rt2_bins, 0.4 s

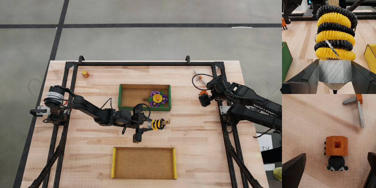R 138 -355 68, 45 24 -86, 47 -88 0, 80. L -50 -35 100, -4 -94 -34, -100 4 1, 36. Camera -301 6 1047, 41 1 -91, 0 -100 -1

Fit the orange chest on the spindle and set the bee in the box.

0 128 128 128 128 128 128 0 129 169 116 178 127 129 255
